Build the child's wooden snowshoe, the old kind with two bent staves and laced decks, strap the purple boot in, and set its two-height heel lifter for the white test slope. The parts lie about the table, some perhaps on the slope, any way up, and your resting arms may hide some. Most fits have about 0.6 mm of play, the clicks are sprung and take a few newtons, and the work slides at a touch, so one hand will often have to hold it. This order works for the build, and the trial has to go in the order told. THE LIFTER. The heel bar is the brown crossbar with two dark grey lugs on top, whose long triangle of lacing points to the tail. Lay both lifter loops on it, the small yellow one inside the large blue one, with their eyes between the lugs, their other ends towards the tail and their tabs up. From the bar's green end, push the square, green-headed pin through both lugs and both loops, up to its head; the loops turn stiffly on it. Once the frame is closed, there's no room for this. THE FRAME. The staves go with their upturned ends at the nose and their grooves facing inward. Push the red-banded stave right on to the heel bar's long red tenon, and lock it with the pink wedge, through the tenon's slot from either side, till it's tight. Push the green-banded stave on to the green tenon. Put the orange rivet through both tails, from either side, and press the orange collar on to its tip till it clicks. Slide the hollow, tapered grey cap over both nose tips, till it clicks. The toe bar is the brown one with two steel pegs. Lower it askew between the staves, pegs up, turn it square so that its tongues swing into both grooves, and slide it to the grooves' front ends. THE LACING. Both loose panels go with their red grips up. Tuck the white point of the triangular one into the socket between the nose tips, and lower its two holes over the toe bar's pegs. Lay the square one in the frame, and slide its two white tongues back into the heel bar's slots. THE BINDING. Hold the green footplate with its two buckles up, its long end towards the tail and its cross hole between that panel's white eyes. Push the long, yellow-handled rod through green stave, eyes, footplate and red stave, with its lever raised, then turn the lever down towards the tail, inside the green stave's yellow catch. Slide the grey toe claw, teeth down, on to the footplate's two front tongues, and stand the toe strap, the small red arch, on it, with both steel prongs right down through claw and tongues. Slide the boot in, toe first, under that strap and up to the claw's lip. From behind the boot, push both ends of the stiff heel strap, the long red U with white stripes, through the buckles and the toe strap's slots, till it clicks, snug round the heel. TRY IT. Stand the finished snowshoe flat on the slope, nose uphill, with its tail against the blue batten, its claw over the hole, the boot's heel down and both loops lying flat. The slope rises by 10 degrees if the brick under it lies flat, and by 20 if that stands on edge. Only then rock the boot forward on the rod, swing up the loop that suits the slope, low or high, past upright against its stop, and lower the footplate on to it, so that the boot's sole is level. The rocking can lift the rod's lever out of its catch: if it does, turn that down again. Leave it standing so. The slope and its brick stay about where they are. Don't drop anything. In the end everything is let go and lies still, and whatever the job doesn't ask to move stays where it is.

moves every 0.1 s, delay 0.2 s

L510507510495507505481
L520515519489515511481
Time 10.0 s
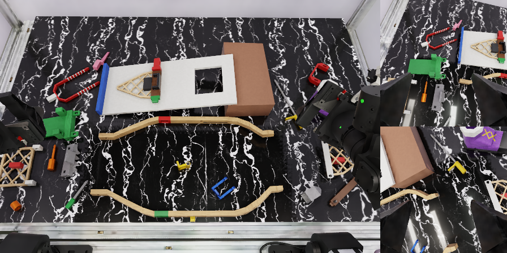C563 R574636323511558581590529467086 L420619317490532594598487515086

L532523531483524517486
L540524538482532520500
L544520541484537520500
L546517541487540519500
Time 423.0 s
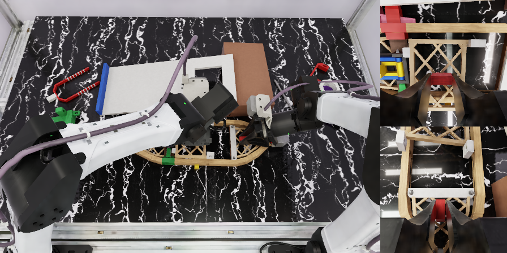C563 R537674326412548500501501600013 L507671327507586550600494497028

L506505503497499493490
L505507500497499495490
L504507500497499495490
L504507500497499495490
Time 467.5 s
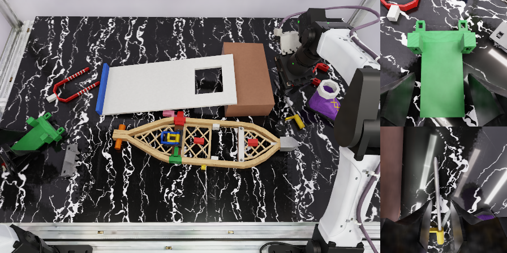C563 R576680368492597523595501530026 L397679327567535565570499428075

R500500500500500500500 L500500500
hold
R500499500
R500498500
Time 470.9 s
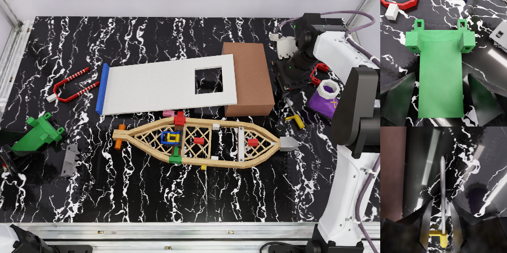C563 R575681367490597520595503531026 L397679326567535565570499429075

R502500502
R502501501
R502501501
R502501501500501499475 L500500500500500500470
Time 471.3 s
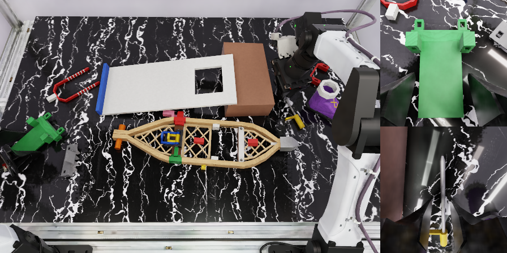C563 R575680367490597521595503531026 L397679326567535565570499429075

R501501502500501499475 L500500500500500500470
R501500502500500499485 L500500500500500500479
R501500502500500500495 L500500500500500500488
R501500502500500500495 L500500500500500500488
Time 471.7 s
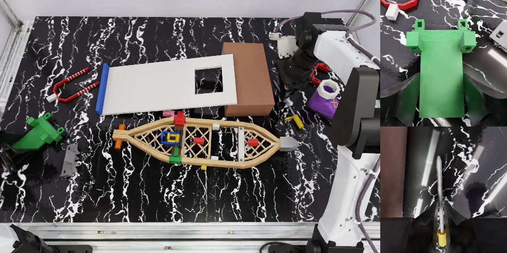C563 R575680367490597521595503531006 L397679326567535565570499429058

R500500502500500500495 L500500500500500500488
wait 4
R500500501500500500514
R500501500500500500509
R500502499500500500508
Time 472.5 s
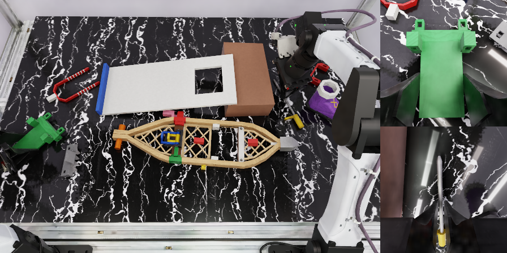C563 R575680368491597521595502531007 L397679326567535565570499429058

R500503499
R500503499
R500502499
R500503499
R500503499
R500504499
R500505498
R500506497
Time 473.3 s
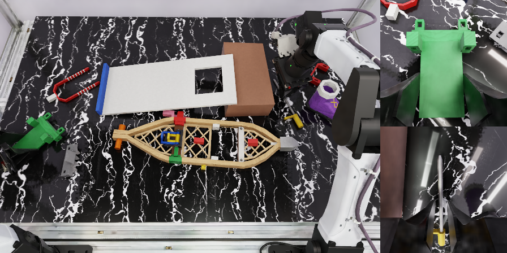C563 R575680368491597522595502531016 L397679326567535565570499429058

R500506497
R500505497
R500504497
R500504497
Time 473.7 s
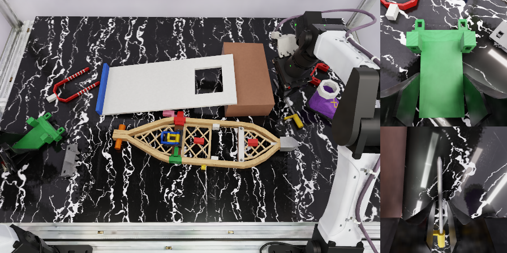C563 R575680368491597523595502531016 L397679326567535565570499429058

R500504496
R500504496
R500504497
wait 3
R500500500500500500485
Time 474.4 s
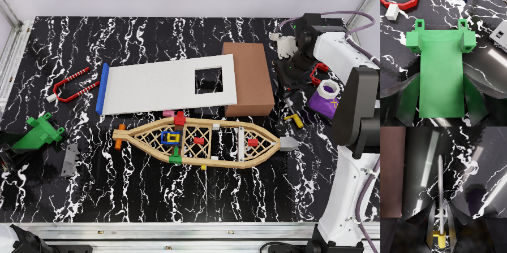C563 R575681367491597521595502531016 L397679326567535565570499429058

R500500500499500500485
R500500500499500500492
R500500500499500500495
R500500500500500500495
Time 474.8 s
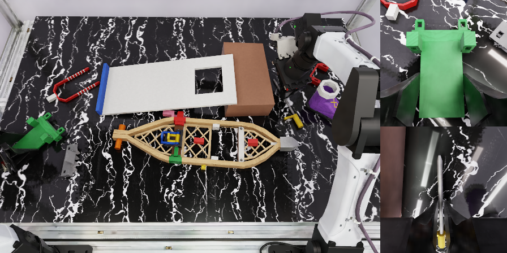C563 R575681367491597522595502531006 L397679326567535565570499429058

R500500500500500500495
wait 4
R500488499 L501489500
R500475498 L502478500
R500457486 L517466500498505501490
R500439476 L532459500496509500490
R499425465 L548456500493513500490
R499435472503500500495 L537470498493510499490
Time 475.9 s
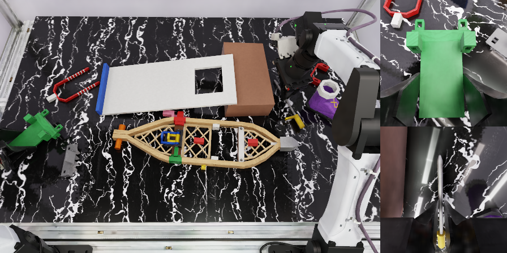C563 R575678365491598518595503531006 L398673327567535565569502427058

R499439465 L538471497491510500490
R495458460498502502495 L535479497490509501490
R491467454497503504495 L540481498491510502490
R488467451499503505495 L543481499492510503490
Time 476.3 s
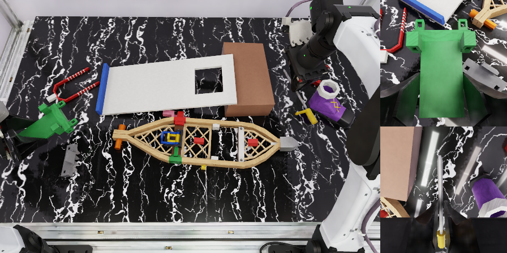C563 R575658357491597523595502531006 L413660327576537554558500418058

R489473463500503504495 L528488500493506502490
R482480465501504507495 L527496501493505502490
R476490463501505509495 L529502502493505502490
R470497455500506512495 L537503503494508504490
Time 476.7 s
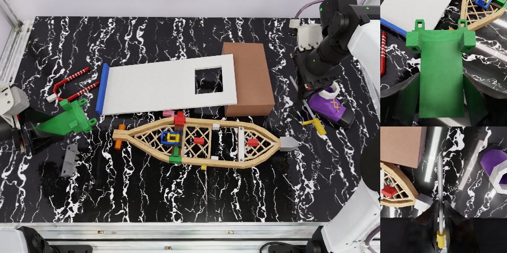C563 R574649347490597523596503528006 L426654326581540543548497413058

R473494467502505510495 L530503502496506504490
R472490473505506511495 L529503504497505504490
R471492474505506512495 L530505505497504504490
R468497465504507513495 L538506505497507505490
